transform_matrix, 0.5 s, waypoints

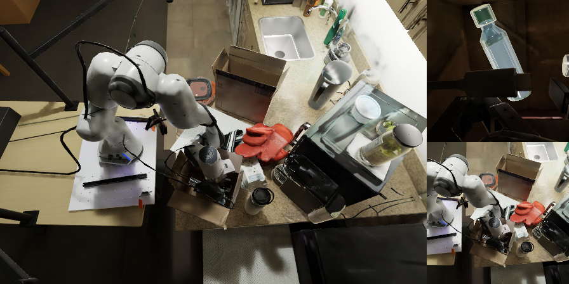R 443 -240 43, 13 -12 -98, -87 47 -17, 63. Camera 390 -531 1128, 4 45 -89, 100 -9 0
matrix: -0.484 -0.866 0.127 0.443 -0.874 0.470 -0.121 -0.240 0.045 -0.169 -0.985 0.043; gripper: 0.063

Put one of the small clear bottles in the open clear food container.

matrix: -0.485 -0.864 0.133 0.452 -0.874 0.473 -0.113 -0.238 0.035 -0.171 -0.985 0.028
